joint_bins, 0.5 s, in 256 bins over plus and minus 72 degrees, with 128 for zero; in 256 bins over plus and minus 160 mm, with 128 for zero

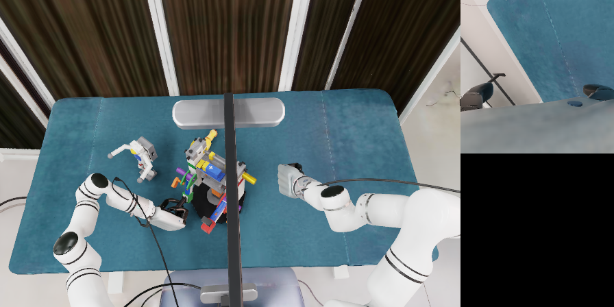R joints 83 -33 12 -123 -127 -25 16, 393 -251 257, 9 -70 -71, 46 66 -60, 102, tips -15 70 143, -23 159 148, -24 69 86, -40 74 74, -55 78 62. L joints -52 -97 -68 -27 60 -85 206, 430 145 82, 77 -36 -52, -63 -50 -59, 15, tips -13 98 114, 3 116 148, 10 72 83, 28 75 80, 45 79 71. Camera -43 0 1238, 49 -2 -87, -6 -100 -1

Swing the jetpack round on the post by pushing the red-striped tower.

128 128 128 128 128 128 128 255 128 128 128 128 128 128 128 128 128 128 128 128 128 128 128 119 125 127 147 127 122 136 0 128 128 128 128 128 128 128 128 128 128 128 128 128 128 128
